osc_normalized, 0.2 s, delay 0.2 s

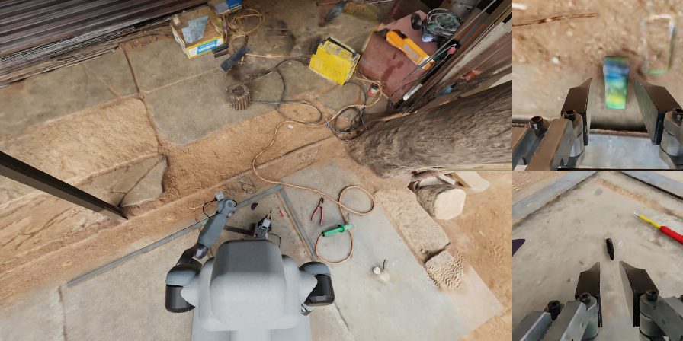R 378 -122 27, 76 -30 -57, -37 -93 0, 17. L 466 182 13, 29 17 -94, 48 -87 -1, 33. Camera 39 -10 1528, 41 -2 -91, -3 -100 1

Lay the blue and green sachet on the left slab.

[0.000, 0.000, 0.000, 0.000, 0.000, 0.000, 0.66, 0.007, 0.002, -0.012, 0.006, -0.002, -0.004, 0.34]
